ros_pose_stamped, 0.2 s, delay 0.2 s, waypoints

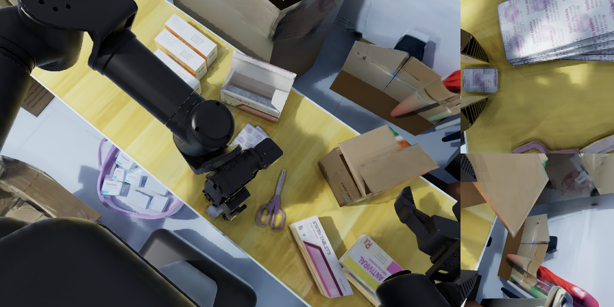R 477 -326 135, 77 24 -59, 29 -96 0, 94. L 236 27 15, -20 6 -98, -29 -96 0, 41. Camera 177 -41 756, 23 15 -96, 54 -84 0
right_pose: {position: {x: 0.4774, y: -0.3261, z: 0.1352}, orientation: {x: -0.881, y: -0.132, z: -0.450, w: 0.066}}
right_gripper: {position: 0.0944}
left_pose: {position: {x: 0.2359, y: 0.0274, z: 0.0155}, orientation: {x: -0.984, y: 0.146, z: 0.106, w: 0.014}}
left_gripper: {position: 0.0412}

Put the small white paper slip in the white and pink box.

left_pose: {position: {x: 0.2364, y: 0.0272, z: 0.0124}, orientation: {x: -0.984, y: 0.144, z: 0.106, w: 0.013}}
left_gripper: {position: 0.0187}
